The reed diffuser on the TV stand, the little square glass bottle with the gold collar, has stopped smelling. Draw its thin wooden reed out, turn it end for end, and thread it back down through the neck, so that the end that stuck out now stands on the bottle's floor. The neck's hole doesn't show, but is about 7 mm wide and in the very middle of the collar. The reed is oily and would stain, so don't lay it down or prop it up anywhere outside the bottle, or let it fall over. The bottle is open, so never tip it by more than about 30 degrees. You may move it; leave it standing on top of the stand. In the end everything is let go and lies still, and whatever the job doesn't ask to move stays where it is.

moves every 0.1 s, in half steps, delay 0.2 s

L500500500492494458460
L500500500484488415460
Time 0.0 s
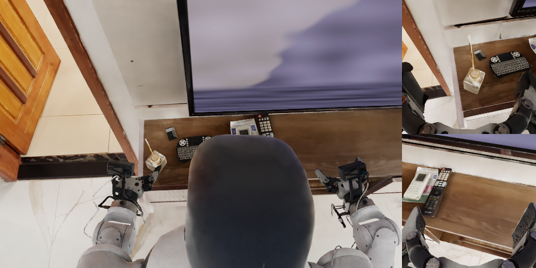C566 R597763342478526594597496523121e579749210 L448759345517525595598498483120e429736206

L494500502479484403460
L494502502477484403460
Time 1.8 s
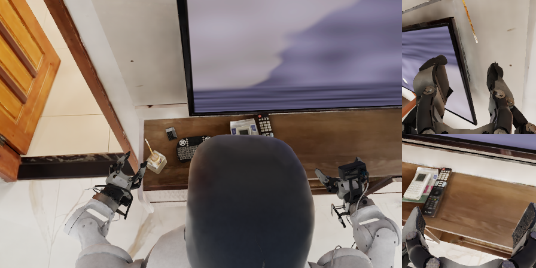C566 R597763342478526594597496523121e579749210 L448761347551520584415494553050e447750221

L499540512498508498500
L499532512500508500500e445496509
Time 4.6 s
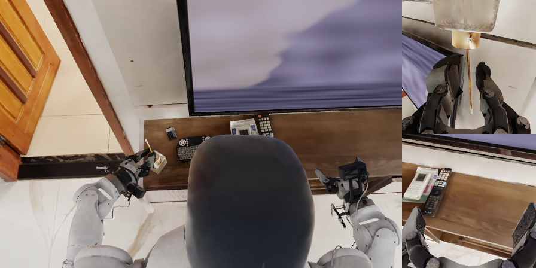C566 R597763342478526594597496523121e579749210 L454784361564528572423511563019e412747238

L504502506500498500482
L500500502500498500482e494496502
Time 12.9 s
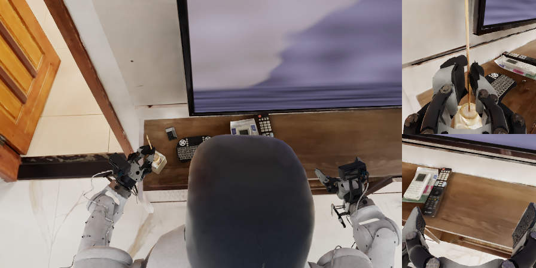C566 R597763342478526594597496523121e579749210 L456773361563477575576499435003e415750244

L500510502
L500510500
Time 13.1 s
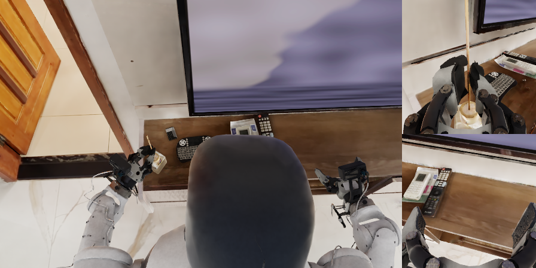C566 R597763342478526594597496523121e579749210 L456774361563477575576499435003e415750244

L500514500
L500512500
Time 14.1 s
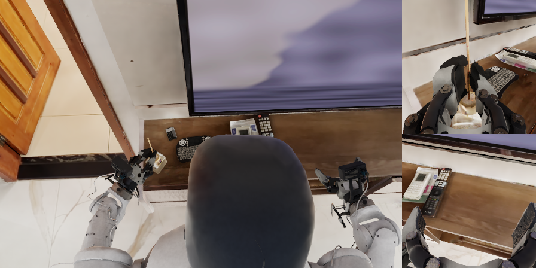C566 R597763342478526594597496523121e579749210 L456780361563477575576499435003e417751247

L500512500
L500506500
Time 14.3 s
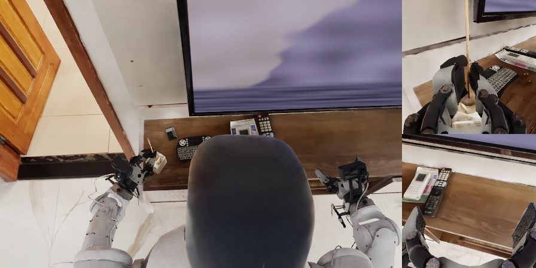C566 R597763342478526594597496523121e579749210 L456781361563477575576499435003e417751248

hold
hold
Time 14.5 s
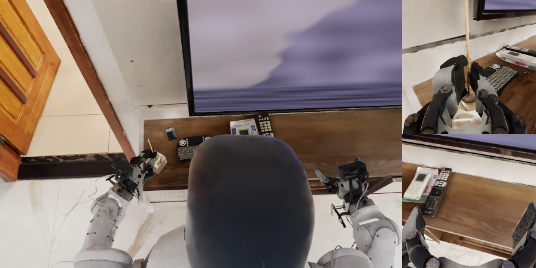C566 R597763342478526594597496523121e579749210 L456782361563477575576499435003e417751248

hold
L500498500500500500523
L498498498500500500523
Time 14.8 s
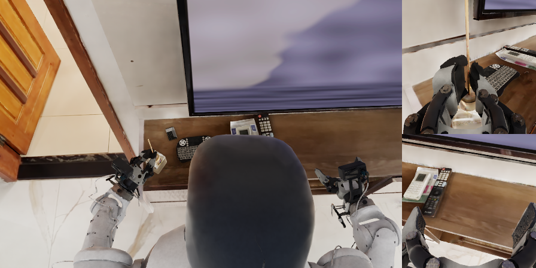C566 R597763342478526594597496523121e579749210 L456782361563477575576499435003e417751248

L492494490500500500537
L487490483500500500523
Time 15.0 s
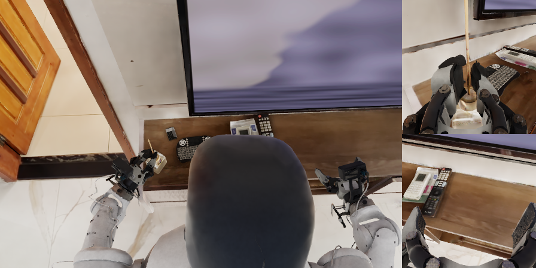C566 R597763342478526594597496523121e579749210 L456781361563477575576499435021e417751248

L473484471500500502513
L470482467
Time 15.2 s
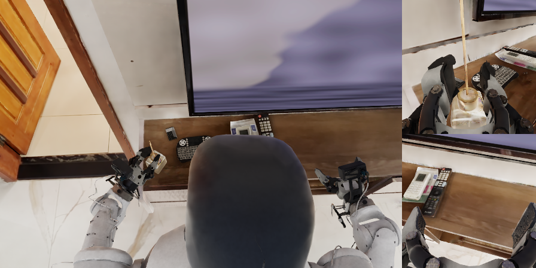C566 R597763342478526594597496523121e579749210 L456780360562477575576499436041e416751246

L471484469
L485490479
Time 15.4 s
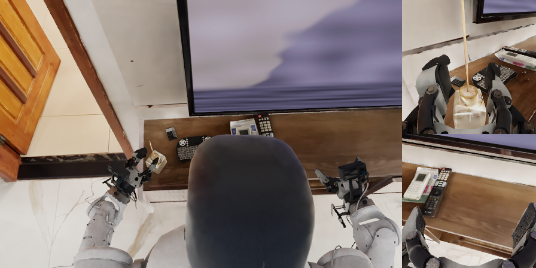C566 R597763342478526594597496523121e579749210 L453779356563477575577499436043e414749243

L481474477
L475456471
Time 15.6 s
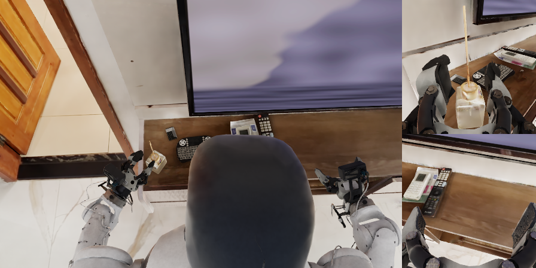C566 R597763342478526594597496523121e579749210 L451778354563477575577499436043e413748240

L481468477
L494490490
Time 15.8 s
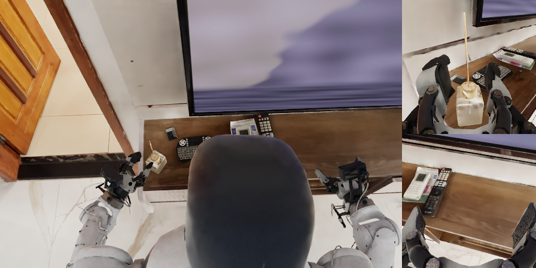C566 R597763342478526594597496523121e579749210 L448773352562477575577499436043e411746237

hold
hold
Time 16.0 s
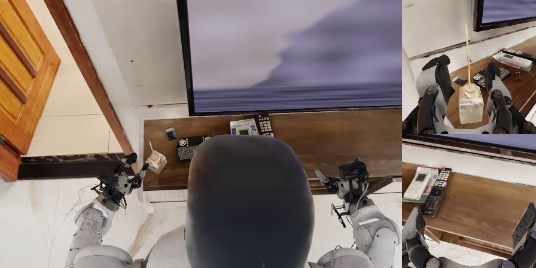C566 R597763342478526594597496523121e579749210 L448772351562477575577499436043e410745235

hold
hold
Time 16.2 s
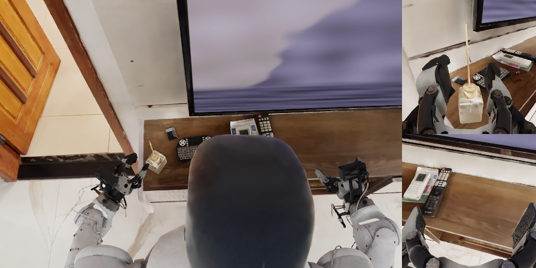C566 R597763342478526594597496523121e579749210 L448772351562477575577499436043e410745235

hold
hold
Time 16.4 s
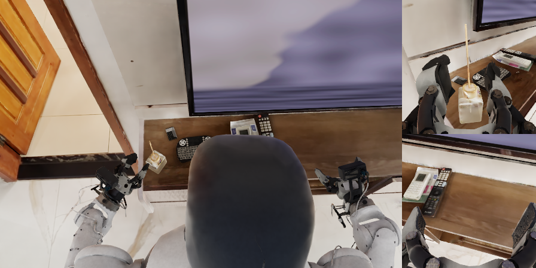C566 R597763342478526594597496523121e579749210 L448772351563477575576499436043e410745235

hold
hold
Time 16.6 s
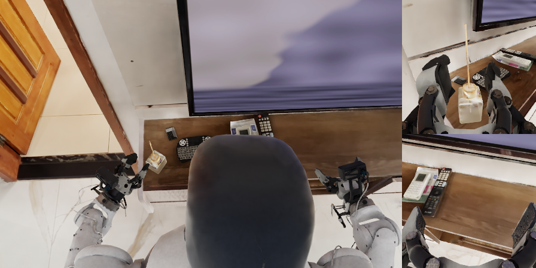C566 R597763342478526594597496523121e579749210 L448772351563478575576499435043e410745235

hold
hold
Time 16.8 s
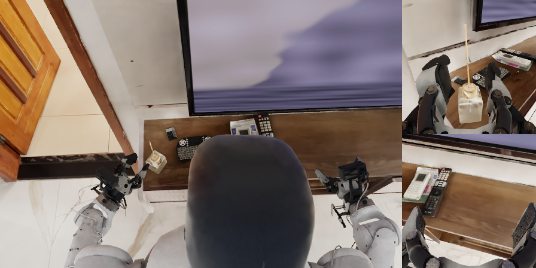C566 R597763342478526594597496523121e579749210 L448772351563478575576499435043e410745235

hold
hold
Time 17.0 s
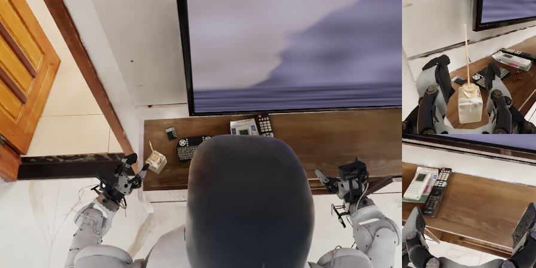C566 R597763342478526594597496523121e579749210 L448772351563478575576499435043e410745235

hold
hold
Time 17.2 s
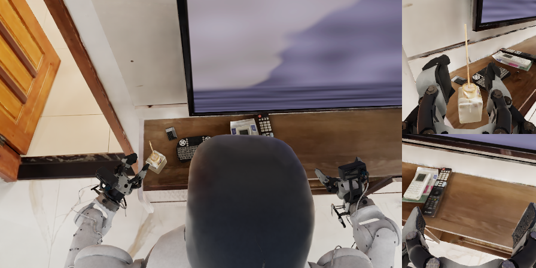C566 R597763342478526594597496523121e579749210 L448772351563478575576499435043e410745235

done
